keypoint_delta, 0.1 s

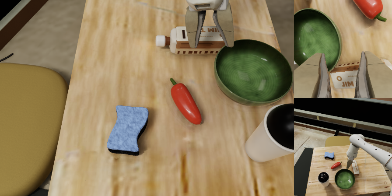R 154 444 383, 25 93 -27, -91 32 26, 66. Camera 559, 0 88 47, 100 0 0

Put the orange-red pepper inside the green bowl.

R485515460500510525480497489
